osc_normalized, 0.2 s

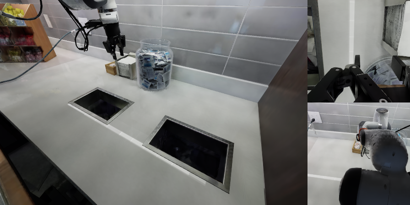R 715 -11 176, 10 0 -100, 99 6 10, 55. Camera 227 -578 403, 66 43 -61, 56 -83 2

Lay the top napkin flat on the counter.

[0.227, 0.141, -0.075, -0.003, 0.001, 0.006, -0.24]
